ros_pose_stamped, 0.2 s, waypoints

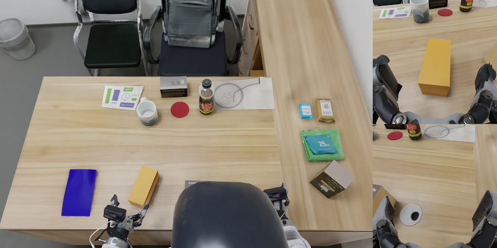R 349 -232 176, 94 18 -28, 18 -98 -1, 120. L 304 255 155, 96 -22 -15, -22 -97 0, 113. Camera 67 32 1214, 46 2 -89, 1 -100 -2
right_pose: {position: {x: 0.3488, y: -0.2324, z: 0.1756}, orientation: {x: -0.797, y: -0.071, z: -0.597, w: 0.057}}
right_gripper: {position: 0.1202}
left_pose: {position: {x: 0.3044, y: 0.2554, z: 0.1550}, orientation: {x: 0.753, y: -0.086, z: 0.648, w: 0.073}}
left_gripper: {position: 0.1134}

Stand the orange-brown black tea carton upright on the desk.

left_pose: {position: {x: 0.2881, y: 0.2632, z: 0.1358}, orientation: {x: 0.754, y: -0.092, z: 0.646, w: 0.078}}
left_gripper: {position: 0.1127}
